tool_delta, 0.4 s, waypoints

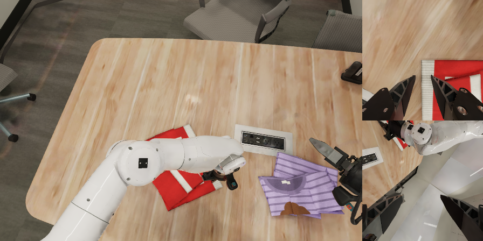R 350 632 266, -58 25 77, -57 -81 -17, 82. L 143 1021 292, 1 100 0, -91 1 -41, 34. Camera 1054, 0 89 46, 100 0 0

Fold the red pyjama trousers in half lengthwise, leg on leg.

R500500500500500500500 L501500510500499500496
